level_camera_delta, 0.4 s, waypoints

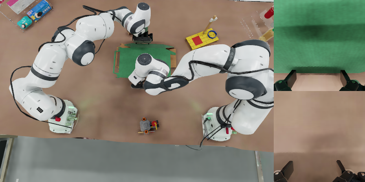R 36 1063 350, -3 100 -1, -100 -3 4, 91. L 53 1101 686, 2 100 -6, -100 2 4, 91. Camera 1114, 1 96 26, 100 -1 0

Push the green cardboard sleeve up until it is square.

R502492540501498497501 L493500486498498502500
